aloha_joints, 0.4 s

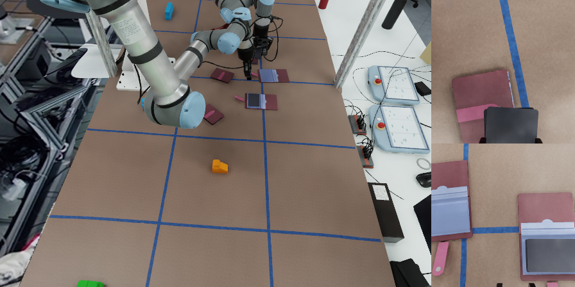R joints 34 -47 91 -90 101 69, 520 -94 103, 21 -1 -98, -5 -100 0, 31. L joints -42 -137 -75 -96 -118 -136, 571 143 64, 0 1 -100, 97 -25 -1, 54. Camera 407 -1153 1001, -2 59 -81, 100 6 1
[-0.735, -2.393, -1.308, -1.669, -2.066, -2.369, 0.61, 0.591, -0.823, 1.580, -1.564, 1.762, 1.197, 0.35]

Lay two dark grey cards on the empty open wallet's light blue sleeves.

[-0.723, -2.693, -0.906, -1.787, -2.059, -2.686, 0.16, 0.591, -0.823, 1.580, -1.564, 1.762, 1.197, 0.36]
